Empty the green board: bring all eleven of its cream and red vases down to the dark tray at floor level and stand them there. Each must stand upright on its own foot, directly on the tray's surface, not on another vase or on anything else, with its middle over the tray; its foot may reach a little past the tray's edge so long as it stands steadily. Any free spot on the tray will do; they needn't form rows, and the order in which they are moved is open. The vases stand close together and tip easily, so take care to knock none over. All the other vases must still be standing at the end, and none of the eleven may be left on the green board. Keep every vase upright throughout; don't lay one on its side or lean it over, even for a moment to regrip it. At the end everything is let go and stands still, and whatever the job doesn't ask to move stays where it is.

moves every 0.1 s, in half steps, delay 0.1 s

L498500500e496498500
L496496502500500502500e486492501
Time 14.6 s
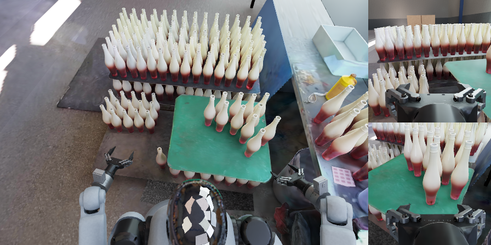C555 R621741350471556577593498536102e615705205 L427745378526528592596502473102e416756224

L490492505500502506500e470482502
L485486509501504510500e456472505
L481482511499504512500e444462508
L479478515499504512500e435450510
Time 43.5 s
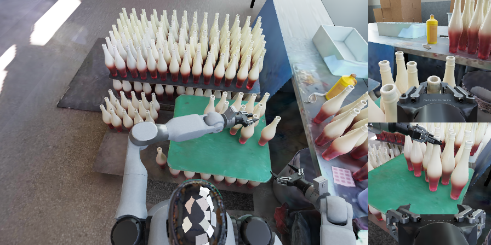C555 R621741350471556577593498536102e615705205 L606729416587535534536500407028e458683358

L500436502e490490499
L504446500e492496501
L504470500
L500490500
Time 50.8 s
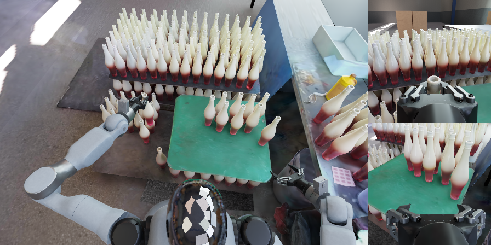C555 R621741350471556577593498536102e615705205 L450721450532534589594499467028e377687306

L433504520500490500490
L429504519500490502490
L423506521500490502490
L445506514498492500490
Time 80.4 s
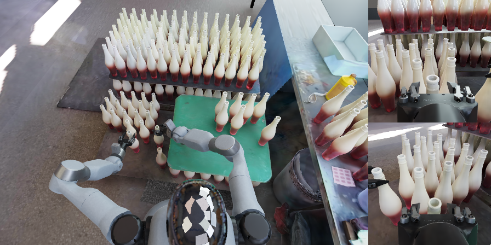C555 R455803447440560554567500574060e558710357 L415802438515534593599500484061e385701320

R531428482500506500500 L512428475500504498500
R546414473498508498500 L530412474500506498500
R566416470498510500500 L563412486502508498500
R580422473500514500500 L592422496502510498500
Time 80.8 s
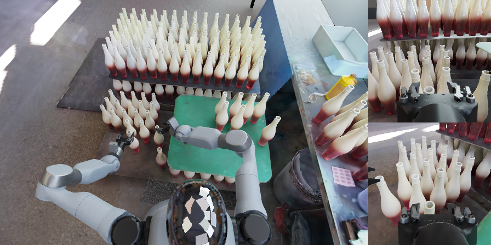C555 R463790444444560557571500570060e571700358 L417788433517535592598500481061e379692311

R590430472500516500500 L608426499502514498500
R586428470500516500500 L606428501502514498500e498482494
R588430472500518500500 L606428501500514498500e500484498
R588430472500518500500 L604426503502514498500
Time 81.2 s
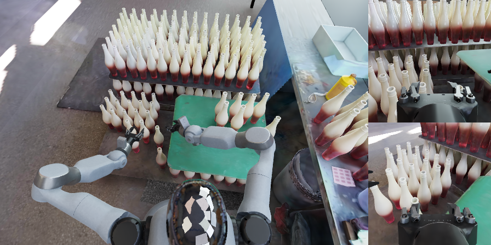C555 R482776439452560564580499560060e589689354 L437775432525536590596500473061e379687310

R590430472500520502500 L604424503502516498500
R591430474500522502500 L606428501502518498500
R590430472500522500500 L604426503502518498500
R589428474500522500500 L606428501502518498500
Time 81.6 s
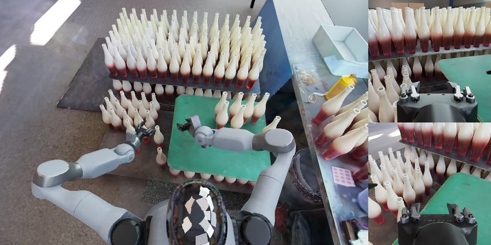C555 R502763434463560571589500546060e604681346 L457762433535535587593500463061e381683312

R589430474500522500500 L604426501502518498500
R591432474500522500500 L604426501502518498500
R593432474500524500500e559484446 L604424501502518498500
R593432474500524500500e555488446 L604426501502518500500
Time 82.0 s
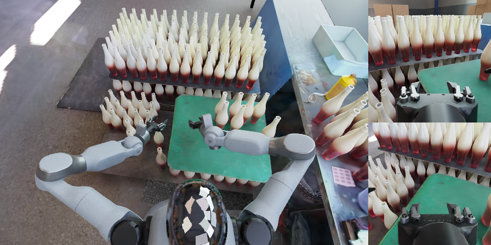C555 R522750430476560577596500530060e616675336 L477749433545535582588499452061e385678318

R589432474500524500500 L604428501502518500500
R591430474500524500500 L604428501502518498500
R591430476500524500500 L600426504502518498500
R591430478502524498500 L598426504502518500500
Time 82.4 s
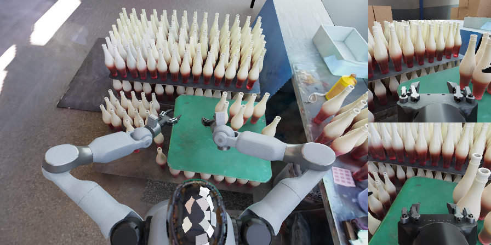C555 R541737425491560579599501511060e626672325 L498737433556535575581499441061e391672324

R585434479502522498500 L592430504502516500500
R577438479500520500500 L586434503502514498500
R565448484500518500500 L568448504502510498500
R555456486502514500500 L554458503502508500500
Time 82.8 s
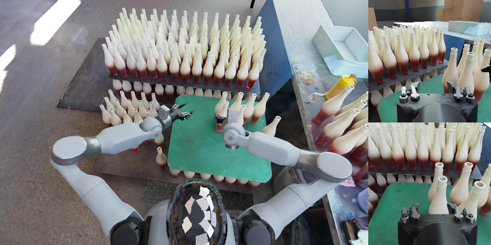C555 R559726421505560580600500494060e632670315 L515725433563535569574499433061e399666330

R551468487500512500500 L540470501500506500500
R553474487500514498500 L536472502502506498500e515500513
R553478487500514498500 L536478502502506498500e513504513
R553484485500514500500 L538484500500506500500
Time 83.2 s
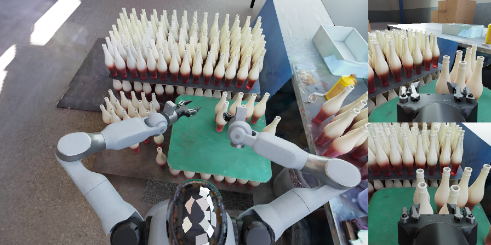C555 R570720418513560579599500483060e635670310 L523720433566535566571500429061e403665333

R555490486500514500500 L538486500500506500500
R555494486500512500500 L538486502500506498500
R557498484500514500500 L538490502
R559500484498514498500e510496469 L538492500500504500500
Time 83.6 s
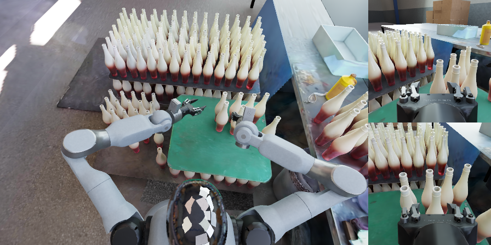C555 R580718416520560578597501474060e638671305 L530718433569535564568500427061e406664336

R557500484498512500500e510494469 L538492500500506500500
R559498486500514500500 L536492500500506498500
R559500486500514500500 L536496502
R557500486500514500500 L540498499500504498500
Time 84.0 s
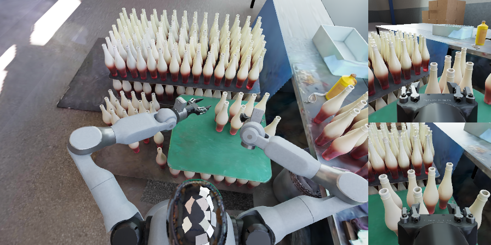C555 R593718412529560575593500464060e640672299 L538717433571535561565500424061e412664339

R559500486500512500500 L540496499500506498500
R561500486500512500500 L538494502
R563500486500512500500 L538494502500504500500
R561500486500512498500e508504469 L540496499500506500500
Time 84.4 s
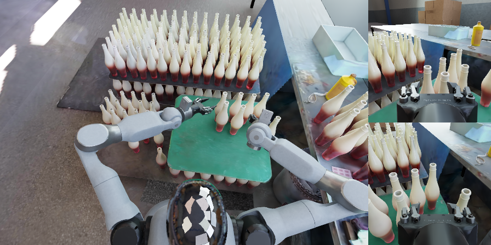C555 R605718409535560572590501455060e643675293 L545717433573535559563500422061e417664342

R561500486498510498500e508504469 L538496500
R559498486500510500500 L536498502500504498500
R540498493500506500500 L524496500
R532502494498504500500 L518496501
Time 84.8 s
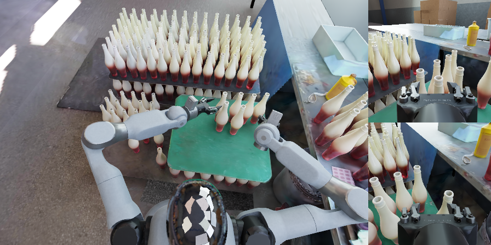C555 R616718407540560569586501449060e644678287 L552717433575535557560500420061e422664345

R532500492498506498500 L520494501
R534500492500506498500 L522496499
R526500494 L516496501500502500500
R522502495498502500500 L512496499
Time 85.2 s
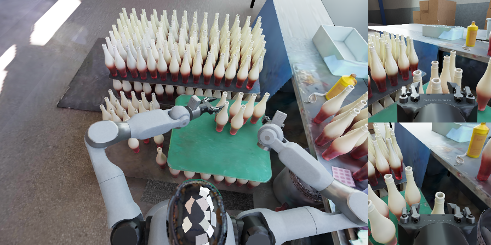C555 R622718405543559568584500446060e645679285 L556717433575535556560500420061e424665346

R518500497e499494492 L510496499
R516500497e499492492 L510496499
R514500497500502500500 L508498499
R512500497 L508498499
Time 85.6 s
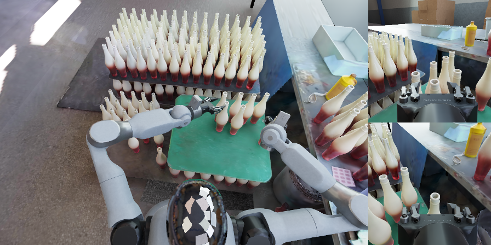C555 R625718404544560567584500445060e646680283 L557717433575535556559500420061e425664347

R512500499 L508498499
R512500499 L508496499
R510500499498502498500 L506496500
R506500500 L504496500
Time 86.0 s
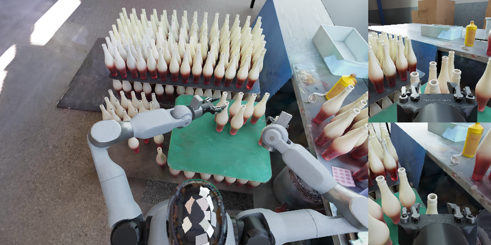C555 R627718404545560567583501444060e646681282 L558717433575535556559500420061e426665347

L502496500
L502496500
L502496500
hold
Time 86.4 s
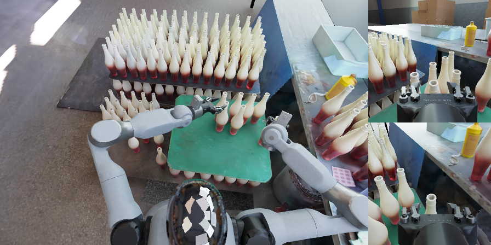C555 R627718404545560566583500444060e646680282 L559717433575535556559500420061e426665347

hold
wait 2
R507514512 L512514507
R514526525 L525528514
R520538531 L531538518
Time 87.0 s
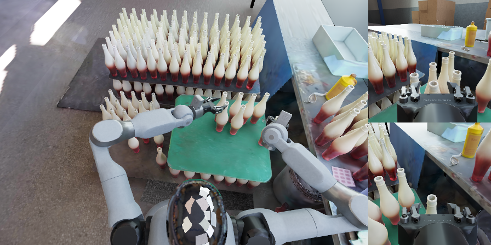C555 R628719406545560566583500444060e645680283 L560718434576535556559499420061e428666348

R522540533 L527540522
R524542533 L526540524
R524540531 L526538524e527540518
R519534523 L521530521e521538515
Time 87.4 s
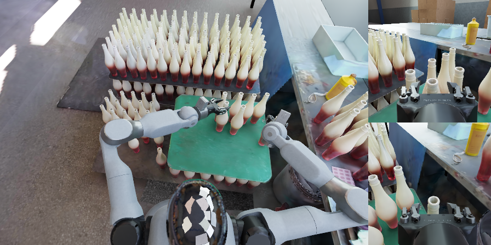C555 R631726412545560566583500444060e645678286 L567725438576535555559500419061e435670352

R515526517 L517522515
R509514509500500502460 L509508509500502500460
R504506504500500500460 L502502504502502500460
R502502500502500500460 L498500504502500500460
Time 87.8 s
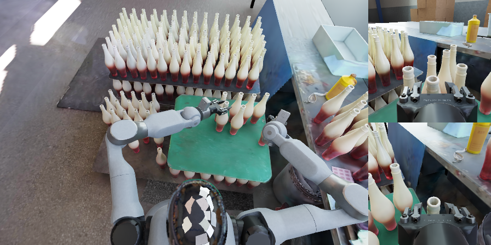C555 R634730415545560566583500444041e644678288 L570729440576535555559499419042e438675354

R502502500500500500469 L498502500500500500468
R500502500500500500473 L498502500500500500474
R500502500500500500473 L498502500500500500474
R500502500500500500473 L498502500500500500474
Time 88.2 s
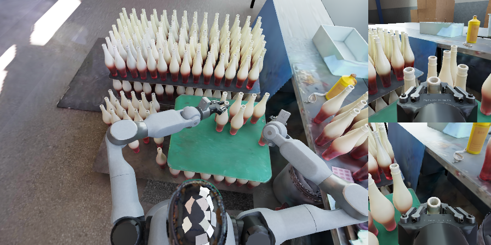C555 R634730415545560566583500444028e644678288 L570729441576534555559500419027e438675354

R500494500 L498494500
R500484500 L498484500
R500462500 L500462498
R498440504 L502440500
R499446508 L504444502e490494497
R499468508 L502466504e492504499
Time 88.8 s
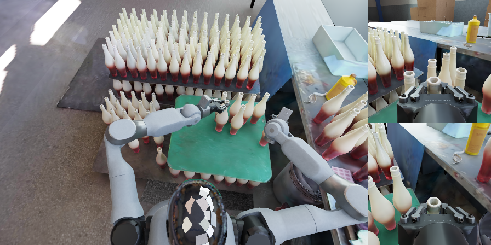C555 R634725415545561565583499444028e644677287 L569724440576536555559499419027e438673353

R500488504 L500488504
R500490502 L500490502
R500490502 L500488502
R500490502 L500488502
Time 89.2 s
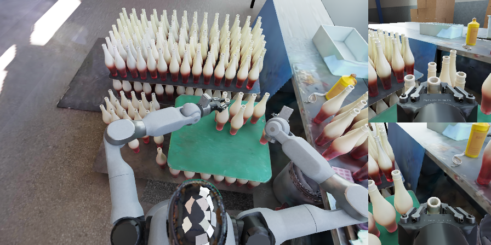C555 R634724415545561566583499444028e644677287 L569723440576536555559499419027e437673353

R500490502 L500488502
R500492502 L500488504
R500494502 L500488502
L502490502
L502490502
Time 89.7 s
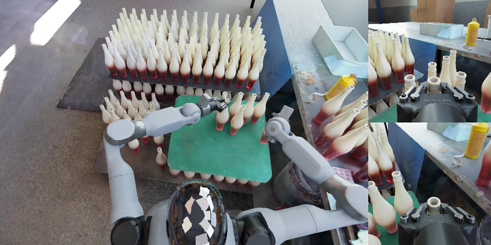C555 R634723415545560566583500444028e644677287 L569723440576535555559499419027e437673353

L502490502
L502490502
L502490502
L500492502
L500496502
hold
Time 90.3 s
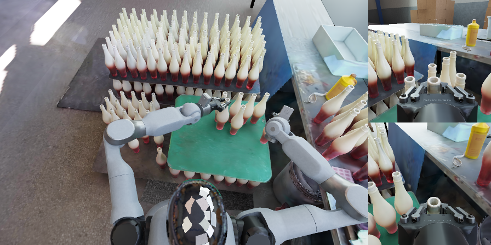C555 R634722415545560566583500444028e644677287 L569722440576535555559499419027e436673353

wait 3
R486500497 L486498497
R470500496500496500490 L472498496500498500490
R449500493500492502490 L452500495500494500490
R441502492500490502490 L443504494
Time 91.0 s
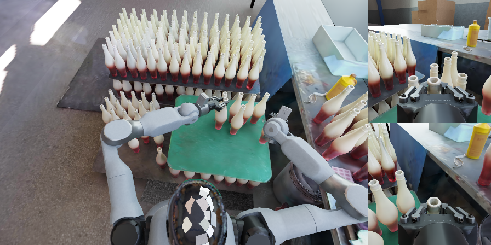C555 R631722415544560567584499446028e644676288 L566721440575534556560499420027e433673352

R437500490502490500490 L439508494498496502490
R437500490502490502490 L440506498500494500490
R435500492500488502490 L440506498500494500490e453506483
R435500492500488500490 L440508500498494502490
